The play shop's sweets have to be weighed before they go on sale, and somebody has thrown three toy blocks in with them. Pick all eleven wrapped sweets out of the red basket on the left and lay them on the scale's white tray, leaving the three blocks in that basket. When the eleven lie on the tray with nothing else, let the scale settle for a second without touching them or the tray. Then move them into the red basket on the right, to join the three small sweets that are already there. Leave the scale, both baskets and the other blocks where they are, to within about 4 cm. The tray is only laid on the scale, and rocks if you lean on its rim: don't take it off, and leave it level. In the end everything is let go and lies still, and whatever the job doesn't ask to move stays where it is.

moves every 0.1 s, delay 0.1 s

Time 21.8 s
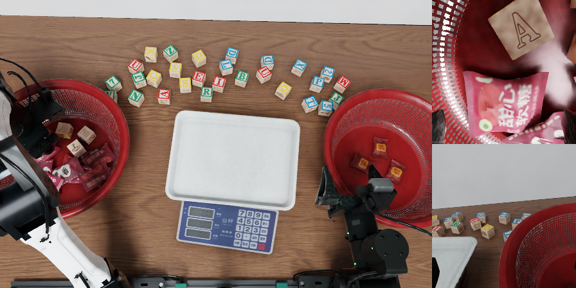C569 R579682307494506600599509505101 L401717332499600503577503436086

L506527499496500498500
L506526500496500498500
L506526499494500497500
L507527498494501497500
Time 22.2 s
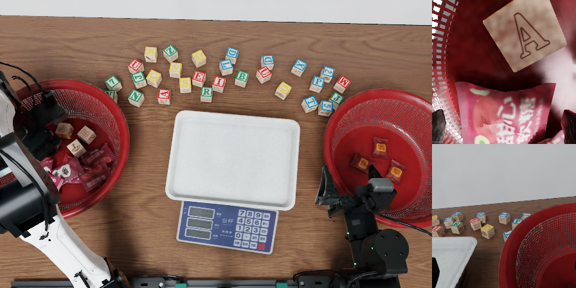C569 R579682307494506600599509505101 L401721332499600503577503437086

L506523499494501497500
L506519499495501498500
L505517500496501498494
L505515500496501498494
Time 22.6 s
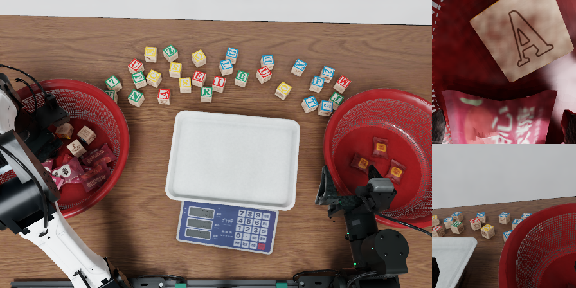C569 R579682307494506600599509505101 L402724331500600501577501437085

L505515500496501498487
L505515501496501498487
L504512502497501499487
L503507502499500499487
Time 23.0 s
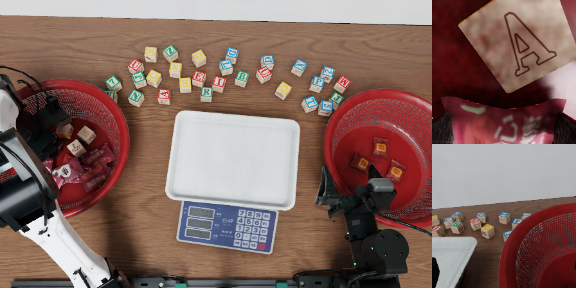C569 R579682307494506600599509505101 L402726331501600499577499436070

L503507502499500499487
L503507501498500499487
L503507500498501499487
L503507501499501499494
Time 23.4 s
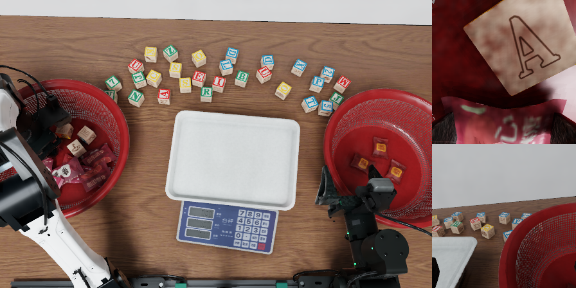C569 R579682307494506600599509505101 L402726331501600499577499437067

L503507500499501499494
L504507500499501499494
L504507499498501499504
L504507499
L504507499
